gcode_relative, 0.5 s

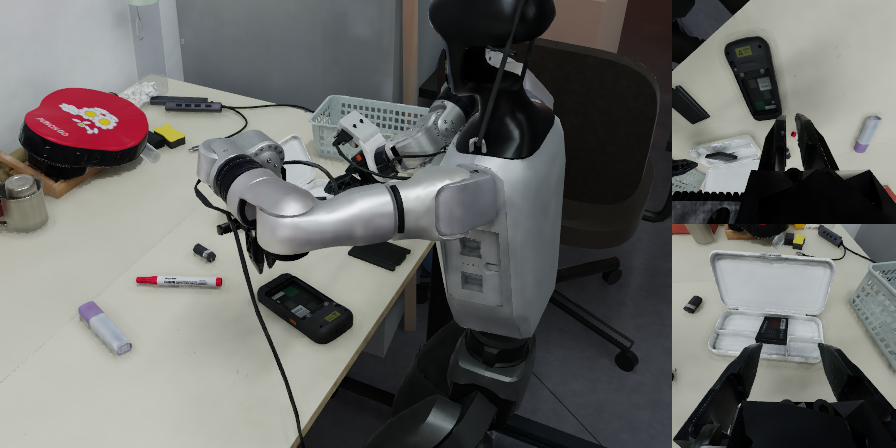R 286 -131 81, 80 -10 -60, -11 -99 2, 62. L 258 156 112, -1 0 -100, 47 88 0, 11. Camera -245 934 828, 37 -73 -58, -89 -45 0

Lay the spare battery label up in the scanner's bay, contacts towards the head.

T1 G91 G1 X1.6 Y18.9 Z-17.4 A0.0 B-1.0 C-0.8 S62.6
T2 G91 G1 X0.0 Y0.0 Z0.0 A0.0 B0.0 C0.0 S10.5
